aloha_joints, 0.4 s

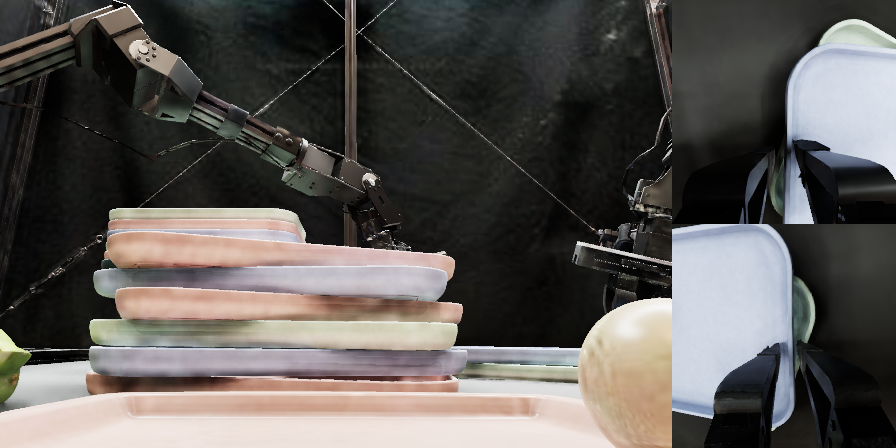R joints -45 -17 66 -22 18 81, 196 -303 28, 35 21 -91, -24 -92 -30, 12. L joints 28 46 -31 -5 58 -47, 273 -82 28, 7 -31 -95, -22 -93 29, 12. Camera -310 15 36, 97 1 26, 0 -100 1
[0.486, 0.807, -0.535, -0.083, 1.004, -0.816, 0.22, -0.788, -0.290, 1.148, -0.377, 0.314, 1.414, 0.22]

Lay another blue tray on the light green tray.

[0.482, 0.828, -0.541, -0.081, 1.008, -0.821, 0.00, -0.795, -0.299, 1.158, -0.358, 0.302, 1.392, 0.00]
